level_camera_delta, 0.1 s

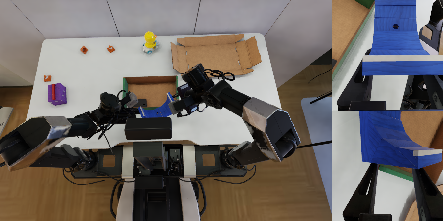R 43 697 265, -54 83 14, -40 -40 82, 43. L -75 723 209, 86 49 13, 36 -41 -84, 54. Camera 820, 0 95 31, 100 0 0

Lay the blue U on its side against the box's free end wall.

R484484512511487493499 L505478532495484486459
